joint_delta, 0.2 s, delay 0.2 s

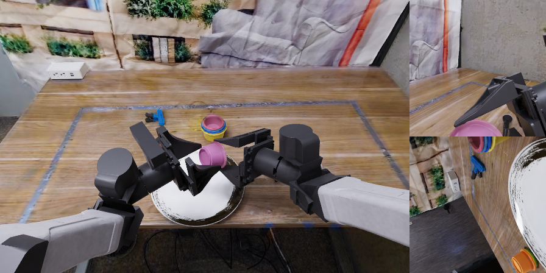R joints 20 94 48 24 -22 100, 390 5 168, 68 65 -34, -45 1 -89, 61. L joints -14 90 35 62 43 -5, 367 35 180, 54 -84 8, -84 -54 1, 74. Camera 4 36 626, 70 0 -72, -2 -100 -2

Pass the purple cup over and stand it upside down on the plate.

R508500500501502502493 L500501498501501500499
